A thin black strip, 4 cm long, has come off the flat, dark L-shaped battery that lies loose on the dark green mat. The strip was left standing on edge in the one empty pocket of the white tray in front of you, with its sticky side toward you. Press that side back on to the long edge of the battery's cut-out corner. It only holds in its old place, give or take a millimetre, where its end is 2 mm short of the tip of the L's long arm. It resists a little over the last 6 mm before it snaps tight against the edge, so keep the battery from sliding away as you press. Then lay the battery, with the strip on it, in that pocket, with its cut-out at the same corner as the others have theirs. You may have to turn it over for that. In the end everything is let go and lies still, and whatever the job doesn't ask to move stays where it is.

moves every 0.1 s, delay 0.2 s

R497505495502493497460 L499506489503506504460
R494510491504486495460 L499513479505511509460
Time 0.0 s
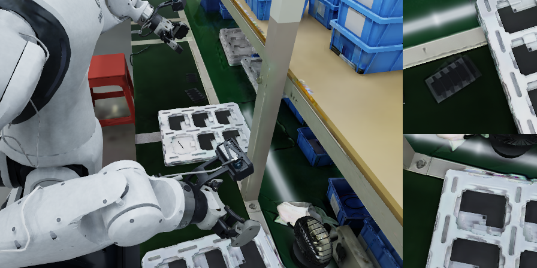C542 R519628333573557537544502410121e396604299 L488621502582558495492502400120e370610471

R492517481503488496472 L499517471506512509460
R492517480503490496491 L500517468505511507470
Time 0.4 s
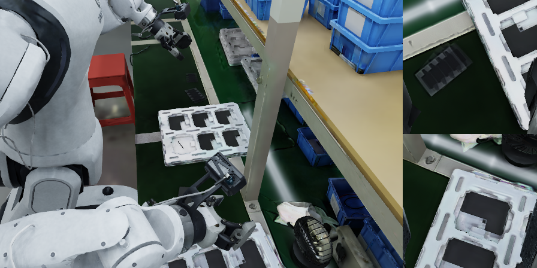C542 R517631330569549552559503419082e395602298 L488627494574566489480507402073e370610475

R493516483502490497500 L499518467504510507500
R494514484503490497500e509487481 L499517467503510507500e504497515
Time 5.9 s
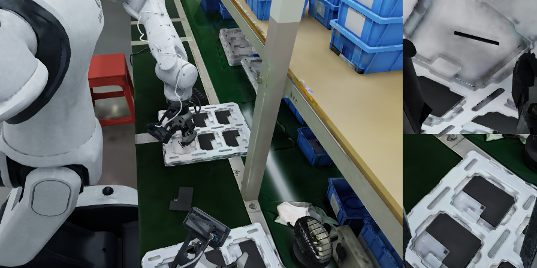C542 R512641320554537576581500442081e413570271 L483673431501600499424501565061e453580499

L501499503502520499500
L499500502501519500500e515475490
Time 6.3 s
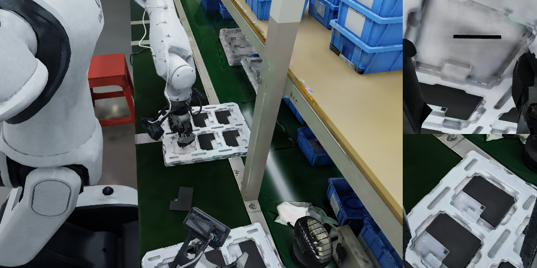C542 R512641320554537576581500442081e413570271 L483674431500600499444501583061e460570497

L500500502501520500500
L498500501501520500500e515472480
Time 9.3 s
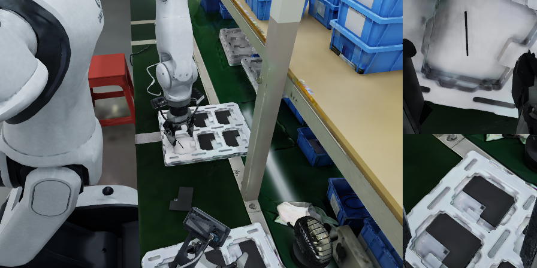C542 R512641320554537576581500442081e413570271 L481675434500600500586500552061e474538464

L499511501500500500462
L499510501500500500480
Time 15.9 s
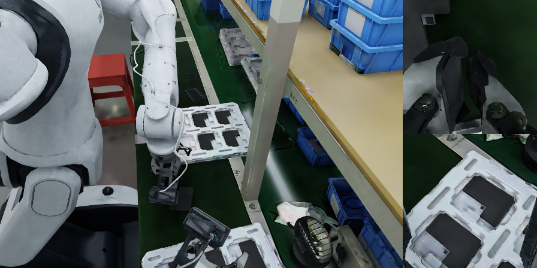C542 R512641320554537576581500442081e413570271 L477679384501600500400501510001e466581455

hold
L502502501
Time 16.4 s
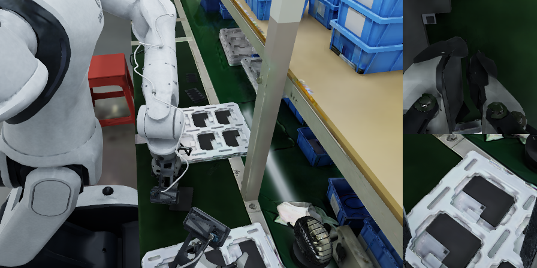C542 R512641320554537576581500442081e413570271 L477679384501600500400501509001e466581455

L503506500
L503506501
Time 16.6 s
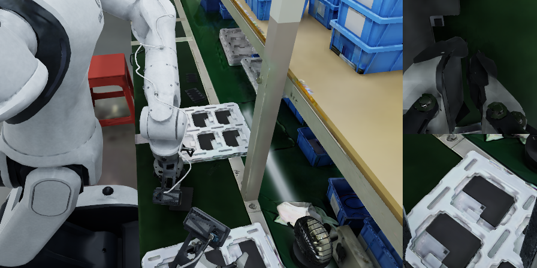C542 R512641320554537576581500442081e413570271 L478680384501600500400501508001e466581454

L501506500
L500507500
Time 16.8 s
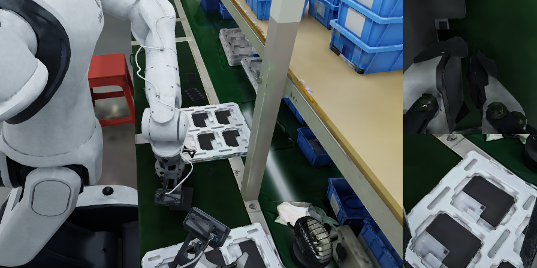C542 R512641320554537576581500442081e413570271 L479681384501600500400501508001e466582454

L499505500e496508500
L499502500e496507501
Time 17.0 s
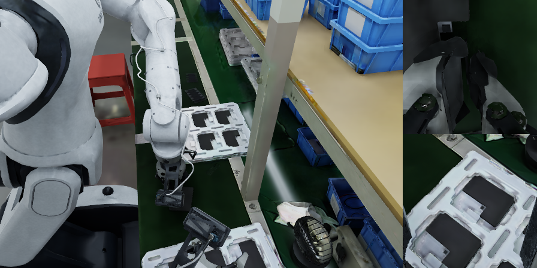C542 R512641320554537576581500442081e413570271 L480682384501600500400501508001e465582453

hold
hold
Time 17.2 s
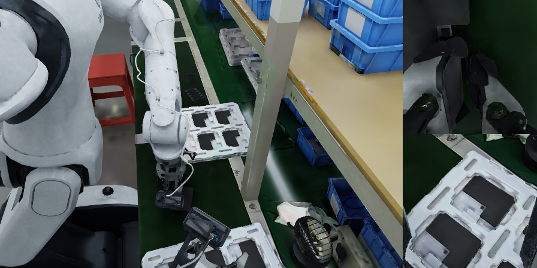C542 R512641320554537576581500442081e413570271 L480683384501600500400501509001e465583453

hold
hold
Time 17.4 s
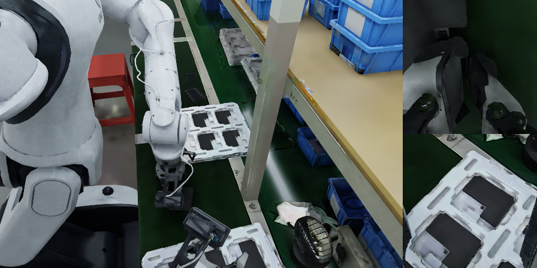C542 R512641320554537576581500442081e413570271 L479683384501600500400501508001e464584453

L501500500500499500514
L501500500500499500508
L500500500500500500506
hold
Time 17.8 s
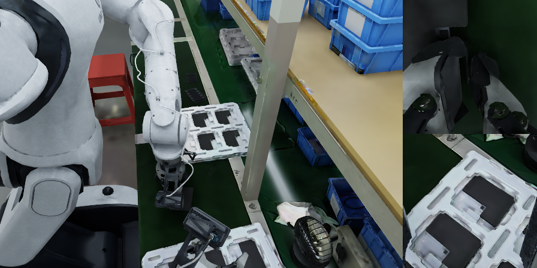C542 R512641320554537575581500442081e413570271 L480683384501600500400501508003e464584453

hold
hold
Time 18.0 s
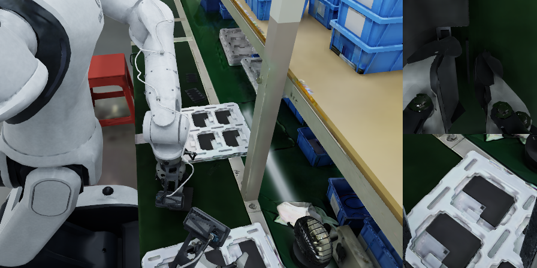C542 R512641320554537575581500442081e413570271 L480683384501600500400501508008e464584453

L500496500
L500492500
L507493499500500500530
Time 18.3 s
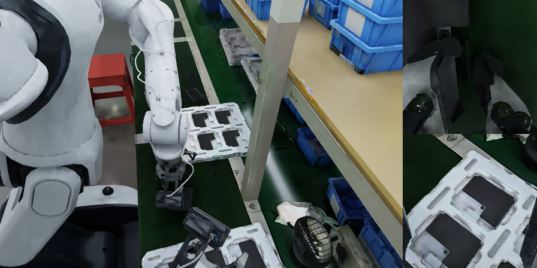C542 R512641320554537575581500442081e413570271 L480683384501600500400501508008e464584454

L513496498500500500530
L512498498500499499520
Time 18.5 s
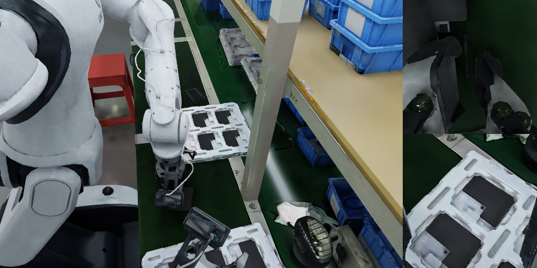C542 R512641320554537575581500442081e413570271 L479682384500600500400500508008e465584454

L510499498499499499535
L509500498499500500531
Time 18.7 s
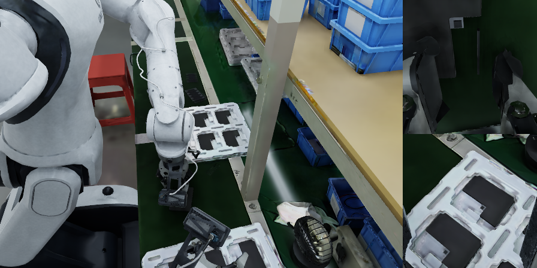C542 R512641320554537575581500442081e413570271 L482681384500600500400500508035e465583453

L510500499500500500521
L509499498500500500505
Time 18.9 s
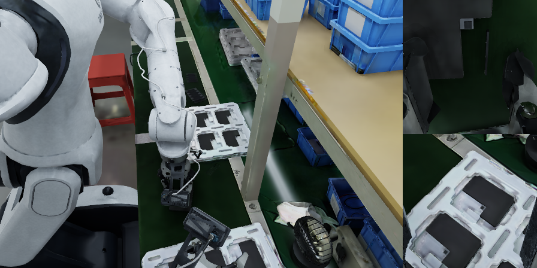C542 R512641320554537575581500442081e413570271 L483681384501600500400501508047e465583453

L506501498
L505502498e496506498
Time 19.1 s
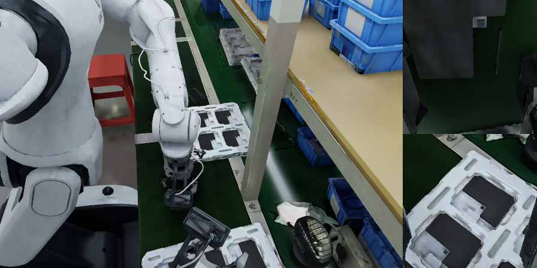C542 R512641320554537575581500442081e413570271 L485681384500600500400500508067e465583452

L503504499e495508498
L499506498
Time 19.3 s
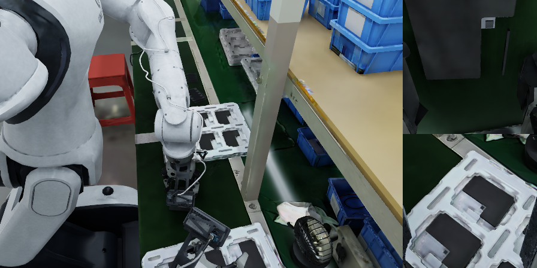C542 R512641320554537575581500442081e413570271 L487682384501600500400501508068e465583452

L500504499
hold
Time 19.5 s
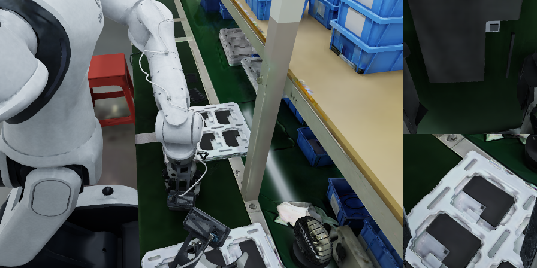C542 R512641320554537575581500442081e413570271 L487683384500600500400501508068e464584451

hold
hold
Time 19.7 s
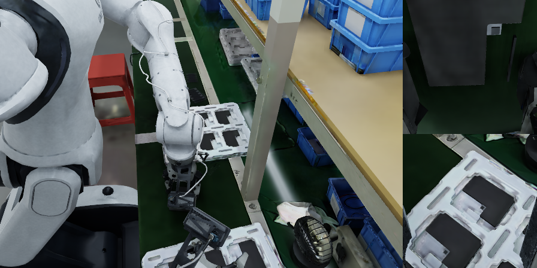C542 R512641320554537575581500442081e413570271 L487683384500600500400500508068e464585451

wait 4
L501501500500500500495
L502501500500500500495
L503500501500500500490
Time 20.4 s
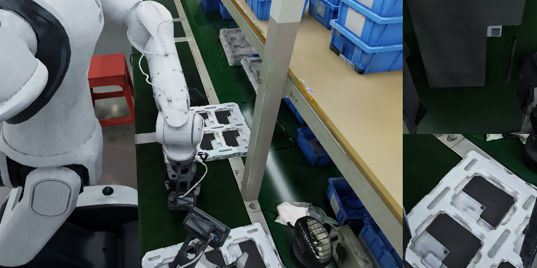C542 R512641320554537575581500442081e413570271 L487683383500600500400500508068e464585451

L503499500500500500492
L503499500500500500487
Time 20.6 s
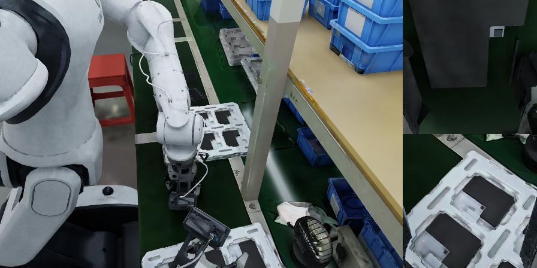C542 R512641320554537575581500442081e413570271 L488683383500600500400500508063e463585451

L502499500500500500490
L502499500500499500488
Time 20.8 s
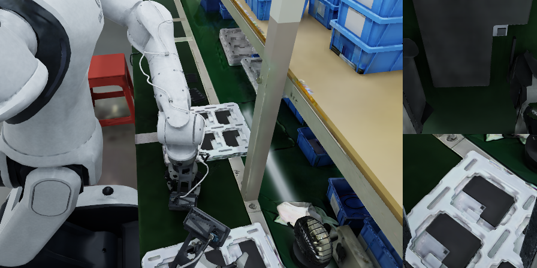C542 R512641320554537575581500442081e413570271 L488683383501600500400501508058e464585451

L502499500500499500492
L501499500500500500460
